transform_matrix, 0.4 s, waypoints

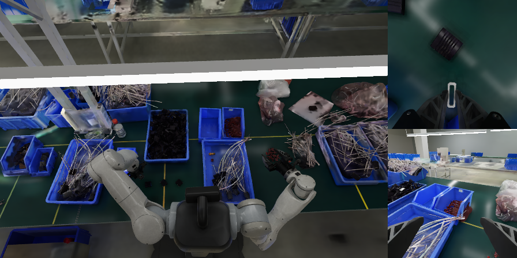R 359 -401 275, 88 37 -28, 39 -92 1, 82. L 355 375 43, 0 0 -100, -67 74 0, 9. Camera -157 36 1321, 56 -2 -83, -4 -100 -1
right matrix: 0.252 0.392 0.885 0.359 0.115 -0.920 0.374 -0.401 0.961 0.008 -0.277 0.275; gripper: 0.082
left matrix: -0.740 -0.673 0.002 0.355 -0.673 0.740 -0.001 0.375 -0.001 -0.002 -1.000 0.043; gripper: 0.009

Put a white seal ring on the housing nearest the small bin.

left matrix: -0.554 -0.832 -0.002 0.336 -0.832 0.554 -0.004 0.355 0.004 -0.001 -1.000 0.048; gripper: 0.000
